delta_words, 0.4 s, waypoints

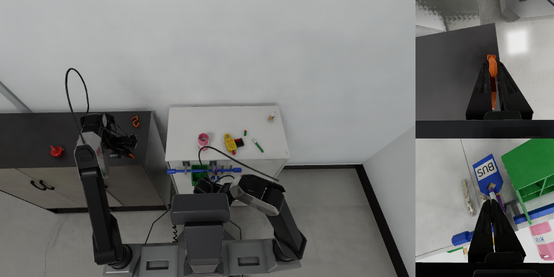R 43 992 344, -2 82 57, -88 -29 39, 4. L -342 908 456, 38 92 -5, -13 0 -99, 9. Camera 958, 1 86 52, 100 -1 0

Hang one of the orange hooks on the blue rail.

R left 1 up 2 near 2 close 1 L up 6 tipaway 0 close 9
